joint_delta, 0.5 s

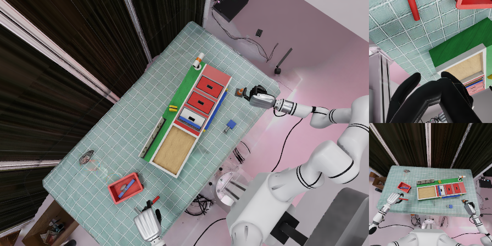R joints -10 -77 20 -76 -125 65 290, 308 -433 99, 55 -45 -71, 64 77 0, 57, tips -26 85 130, -44 130 153, -31 77 82, -45 76 74, -65 69 67. L joints -5 -60 -17 -111 95 52 17, 322 277 164, 7 -60 -80, 92 -27 29, 30, tips 20 95 118, 46 118 144, 39 79 96, 49 70 65, 58 73 48. Camera 351 26 1123, 10 -11 -99, -77 -63 -1

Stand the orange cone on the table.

R476542488503483543530506t500500500i500499500l500500500 L500500500500500500500504r500500500
